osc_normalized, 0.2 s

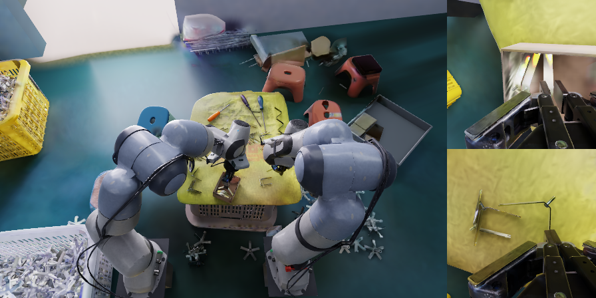R 368 -316 54, -11 3 -99, 36 -93 -7, 2. L 308 -51 47, -39 18 -90, 82 -37 -43, 13. Camera -190 -26 1188, 52 -1 -85, -2 -100 0

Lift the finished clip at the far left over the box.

[0.004, 0.018, 0.137, 0.136, 0.111, 0.359, 1.00, 0.001, -0.002, 0.003, 0.000, 0.000, 0.000, 0.72]
